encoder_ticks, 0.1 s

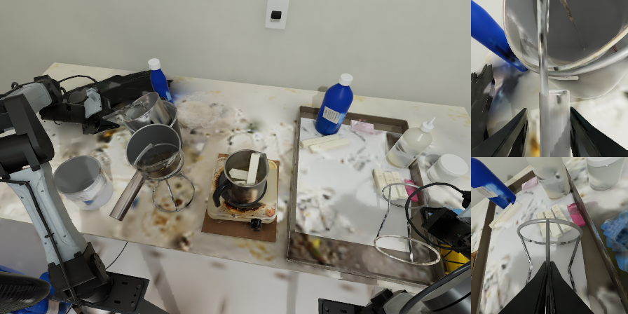R joints -51 76 31 -10 -44 -13, 262 -471 130, 80 8 -59, -23 -88 -42, 4. L joints 34 132 107 -54 51 101, 477 447 131, 50 -60 -62, -86 -38 -33, 45. Camera -77 -24 741, 59 7 -80, 12 -99 0
1467,2911,2402,1929,1552,1895,4,2431,3552,3262,1438,2628,3195,45

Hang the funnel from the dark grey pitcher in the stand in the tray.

1476,2871,2486,1773,1561,1918,0,2427,3565,3249,1434,2642,3186,0
